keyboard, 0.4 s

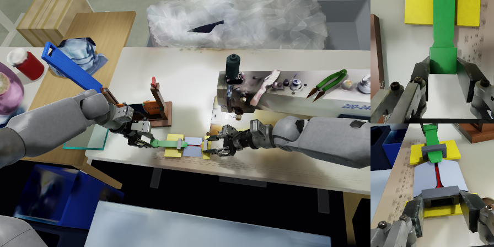R -64 852 335, -88 46 10, 12 0 99, 42. L -263 844 355, 38 93 -3, -9 0 -100, 30. Camera 870, -15 88 45, 99 16 0

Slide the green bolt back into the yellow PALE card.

R> r1 w1 x42 L> d9 s1 x30
